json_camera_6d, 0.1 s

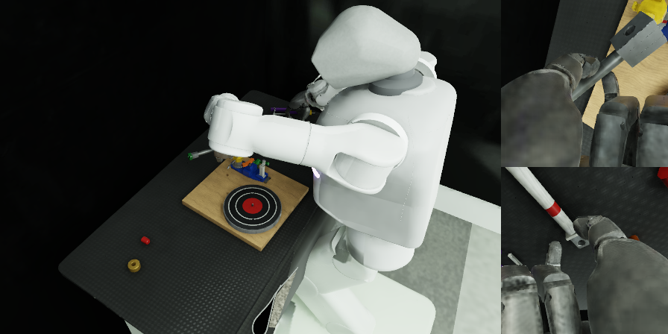R 199 -205 1692, -4 70 71, 54 61 -58, 26, tips -42 -79 196, -39 -112 195, -21 -77 97, -3 -80 91, 17 -87 79. L -104 -69 1310, -8 -8 99, 29 95 10, 10, tips -40 91 190, -39 107 190, -20 80 101, 0 82 92, 19 85 84. Camera 1086, 1 -70 -71
{"right": {"position": [0.199, -0.205, 1.692], "rotation": [0.838, -0.365, 0.406, 0.545, 0.608, -0.577], "gripper": 0.026, "thumb": [-0.042, -0.079, 0.196], "index": [-0.039, -0.112, 0.195], "middle": [-0.021, -0.077, 0.097], "ring": [-0.003, -0.080, 0.091], "little": [0.017, -0.087, 0.079]}, "left": {"position": [-0.104, -0.069, 1.310], "rotation": [0.954, -0.293, 0.057, 0.287, 0.953, 0.099], "gripper": 0.010, "thumb": [-0.040, 0.091, 0.190], "index": [-0.039, 0.107, 0.190], "middle": [-0.020, 0.080, 0.101], "ring": [0.000, 0.082, 0.092], "little": [0.019, 0.085, 0.084]}}

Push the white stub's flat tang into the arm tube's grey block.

{"right": {"position": [0.199, -0.195, 1.699], "rotation": [0.835, -0.367, 0.409, 0.549, 0.604, -0.578], "gripper": 0.024, "thumb": [-0.042, -0.079, 0.196], "index": [-0.039, -0.112, 0.195], "middle": [-0.021, -0.077, 0.097], "ring": [-0.003, -0.080, 0.091], "little": [0.017, -0.087, 0.079]}, "left": {"position": [-0.104, -0.069, 1.310], "rotation": [0.954, -0.294, 0.057, 0.288, 0.953, 0.100], "gripper": 0.000, "thumb": [-0.040, 0.091, 0.190], "index": [-0.039, 0.107, 0.190], "middle": [-0.020, 0.080, 0.101], "ring": [0.000, 0.082, 0.092], "little": [0.019, 0.086, 0.084]}}
